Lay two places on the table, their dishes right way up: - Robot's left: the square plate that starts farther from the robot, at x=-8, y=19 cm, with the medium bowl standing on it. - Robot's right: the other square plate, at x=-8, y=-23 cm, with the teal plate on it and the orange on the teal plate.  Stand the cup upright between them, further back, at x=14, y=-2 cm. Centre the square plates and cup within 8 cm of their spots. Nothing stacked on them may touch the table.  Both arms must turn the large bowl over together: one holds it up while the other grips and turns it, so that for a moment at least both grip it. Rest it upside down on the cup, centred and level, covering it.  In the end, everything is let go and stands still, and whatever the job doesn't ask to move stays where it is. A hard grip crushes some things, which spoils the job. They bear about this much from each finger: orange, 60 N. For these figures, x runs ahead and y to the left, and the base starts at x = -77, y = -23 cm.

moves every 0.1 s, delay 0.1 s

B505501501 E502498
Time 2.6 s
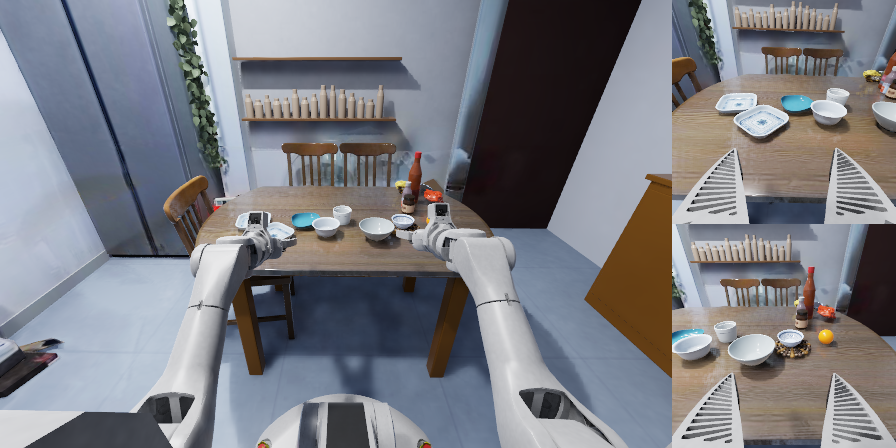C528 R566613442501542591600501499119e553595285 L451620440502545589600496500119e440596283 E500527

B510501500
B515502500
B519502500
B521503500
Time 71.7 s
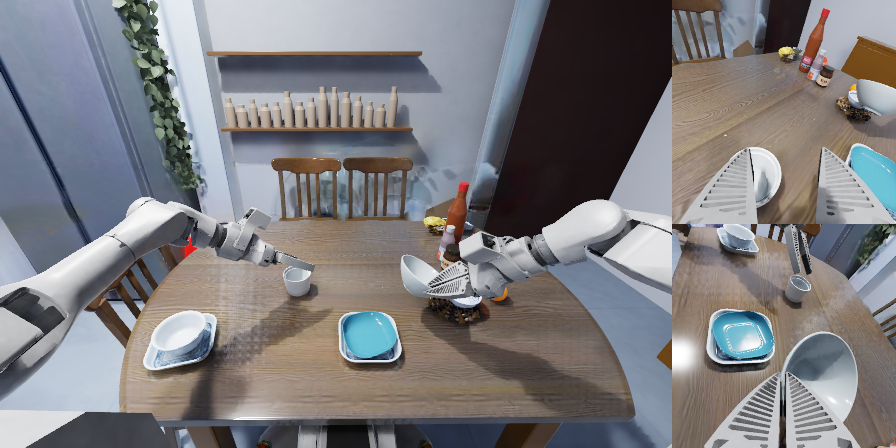C528 R554610381440570539520466592004e622567266 L478616414573558536561468428083e399553302 E500527

R495486497496501516500 L525495486487495485488
R495485498496502516500e499502496 L525495486487495485490
R495485499497502516500e500501496 L526495484486495485500
R498487500497502515500 L526496484486495485500
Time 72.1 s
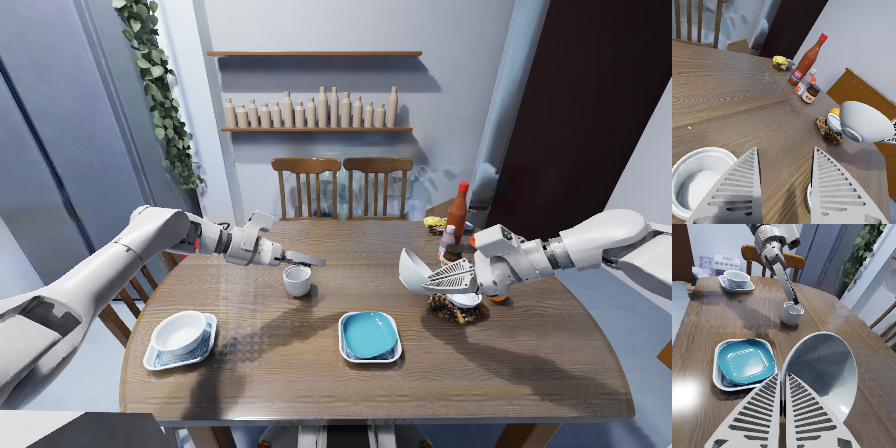C528 R551604380426557537529477593004e620570265 L488612409582547533556443440069e402558302 E500527

R496488499497502516500 L526496484486496485500
R494489499497502516500 L526496484486496484500
R492492498497502516500e495508495 L527495484487495484500
R491493498497502516500e495507495 L528497483486496485500
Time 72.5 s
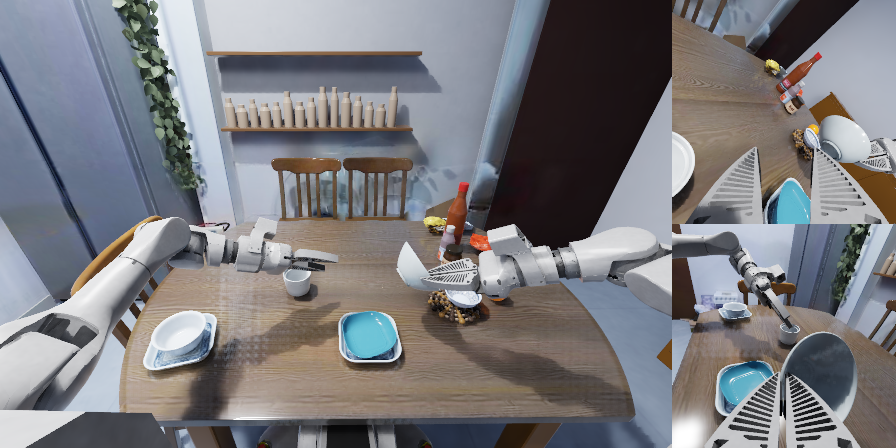C528 R549599380416540537535488593004e617574264 L497608405589533533545422456069e406566299 E500527

R492498498496502515500 L529497481486497485500
R491497498496502516500 L527495483486496484500
R490496497496502517500 L528496482486496484500e511522484
R490496497497502517500 L529496481486496484500e510520483
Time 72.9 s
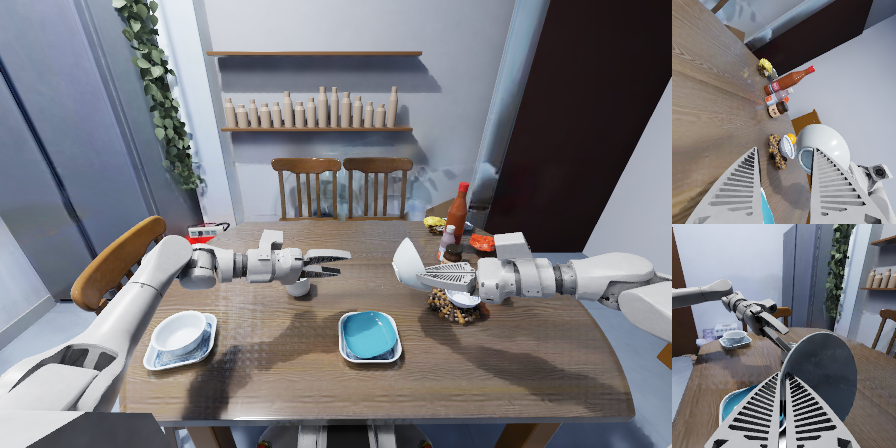C528 R546597380411523538540501592004e613579262 L508604399593518533527407474069e412575294 E500527

R490498496497501515500e492509495 L522499486488496487500
R491498496497501513500e496505496 L519498488490496489500
R497498499498501509500 L517496489492498490500
R498499500499501506500 L512498490495500494500e498502494
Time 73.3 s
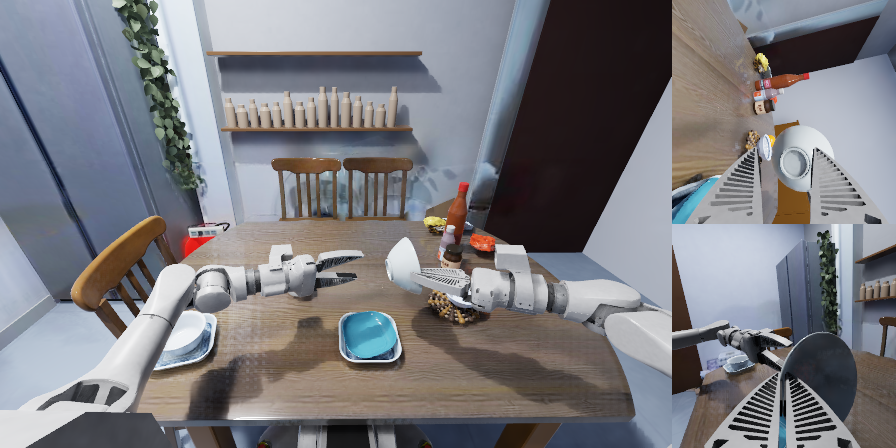C528 R543597379408509539540512591004e610582261 L515603395593508536513401489069e416582289 E500527

R497498499500501505500 L508498493496499495500e493499495
R496496499500500506500 L503501498496497497500
R497498498499500506500e501499498 L506500495496498496500
R497497498499500505500e504497498 L507497495497499496500
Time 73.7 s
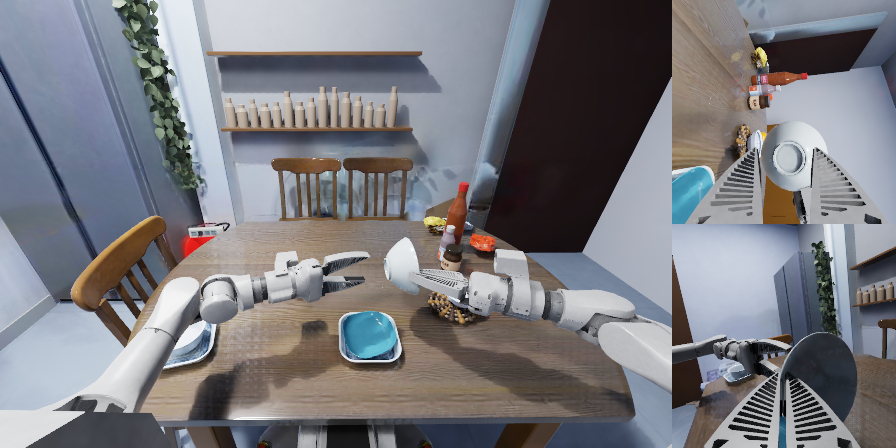C528 R541596378408502539539517590004e608584261 L519602393593504538507400495069e416583287 E500527

R501497501500501503500 L506497497497499496500e496499497
R499497501500501503500 L506496497497499496500e494498498
R498498500500501504500 L502499498497499497500
R498498499500500504500 L503499497498499497500
